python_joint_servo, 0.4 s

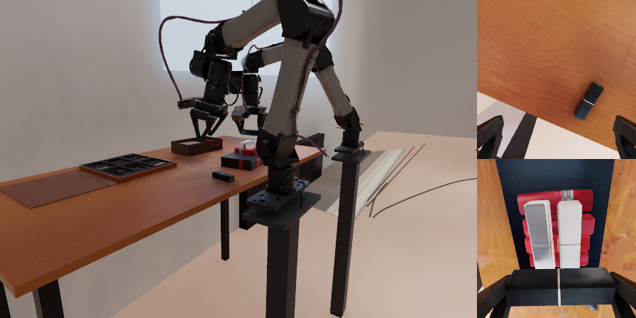R joints 44 121 105 -73 0 -51, 292 -24 119, 0 0 -100, 100 10 0, 75. L joints -12 74 57 -61 -8 -33, 248 282 153, 23 9 -97, 38 -93 0, 89. Camera -290 914 287, 54 -80 -24, -83 -56 0
right.servo_j([0.776, 2.119, 1.828, -1.282, -0.001, -0.890])
right.gripper.move(0.075)
left.servo_j([-0.210, 1.291, 0.993, -1.061, -0.139, -0.582])
left.gripper.move(0.089)

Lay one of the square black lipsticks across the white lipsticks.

right.servo_j([0.788, 2.125, 1.810, -1.257, -0.002, -0.882])
right.gripper.move(0.065)
left.gripper.move(0.090)
